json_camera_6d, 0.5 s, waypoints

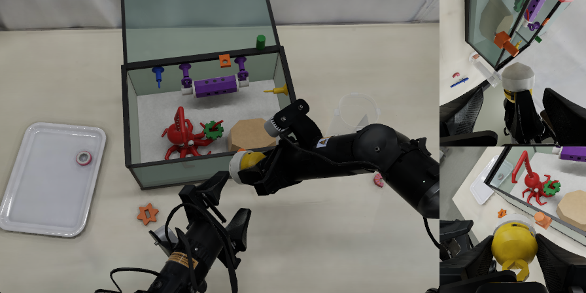R 61 34 669, -68 14 72, 62 -41 67, 51. L 19 83 653, 47 -62 62, -43 -78 -45, 77. Camera 852, -1 -40 -92
{"right": {"position": [0.061, 0.034, 0.669], "rotation": [-0.395, -0.898, -0.192, 0.619, -0.415, 0.667], "gripper": 0.051}, "left": {"position": [0.019, 0.083, 0.653], "rotation": [-0.770, 0.055, 0.636, -0.430, -0.781, -0.453], "gripper": 0.077}}

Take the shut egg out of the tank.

{"right": {"position": [0.062, 0.048, 0.665], "rotation": [-0.267, -0.954, -0.133, 0.639, -0.279, 0.717], "gripper": 0.011}, "left": {"position": [0.019, 0.083, 0.652], "rotation": [-0.769, 0.057, 0.637, -0.431, -0.781, -0.452], "gripper": 0.078}}
